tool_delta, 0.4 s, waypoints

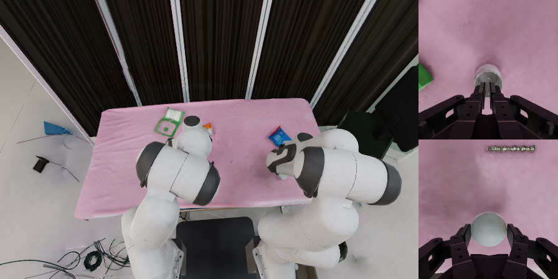R 381 1082 488, 0 100 0, 100 0 2, 51. L -80 1084 581, -1 100 0, 65 1 -76, 7. Camera 1153, 0 84 54, 100 1 0

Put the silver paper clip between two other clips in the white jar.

R500500500500500500460 L500502498499501497493
